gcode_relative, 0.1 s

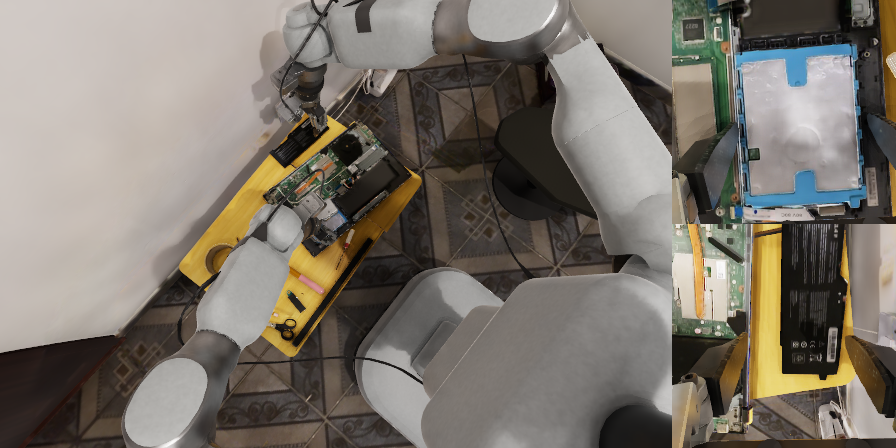R 619 -202 99, 1 11 -99, 100 -8 0, 68. L 428 -50 14, -6 -34 -94, -99 16 1, 82. Camera 287 71 965, 12 -14 -98, -76 -65 0

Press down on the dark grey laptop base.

T1 G91 G1 X0.0 Y0.0 Z0.0 A0.0 B0.0 C0.0 S66.8
T2 G91 G1 X-1.2 Y0.3 Z1.0 A0.0 B0.0 C0.0 S81.4
